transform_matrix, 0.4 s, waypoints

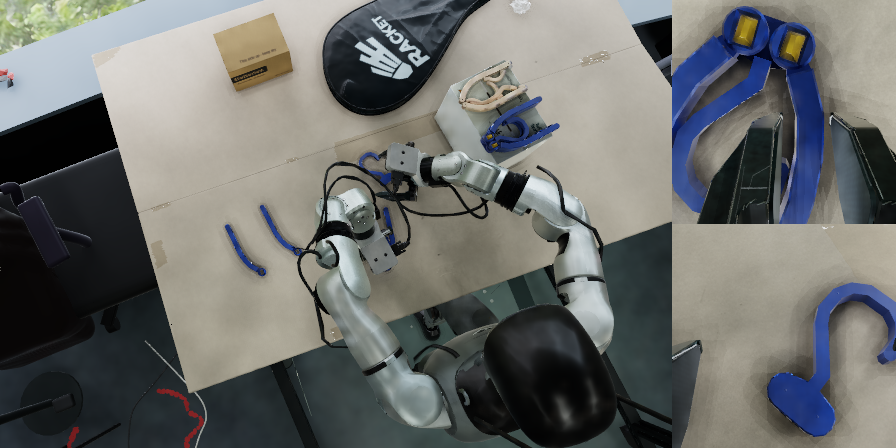R 386 8 41, 36 67 -65, 88 -48 -1, 76. L 244 89 17, -42 -4 -91, -13 99 1, 18. Camera 172 190 942, 17 -7 -98, -36 -93 0
right matrix: 0.313 0.879 0.358 0.386 0.568 -0.476 0.671 0.008 0.761 -0.007 -0.649 0.041; gripper: 0.076
left matrix: -0.898 -0.129 -0.422 0.244 -0.122 0.992 -0.043 0.089 0.424 0.013 -0.906 0.017; gripper: 0.018

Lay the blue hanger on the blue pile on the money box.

right matrix: 0.316 0.879 0.356 0.382 0.575 -0.476 0.665 -0.012 0.754 -0.005 -0.657 0.049
left matrix: -0.894 -0.128 -0.430 0.242 -0.122 0.992 -0.042 0.091 0.432 0.015 -0.902 0.041
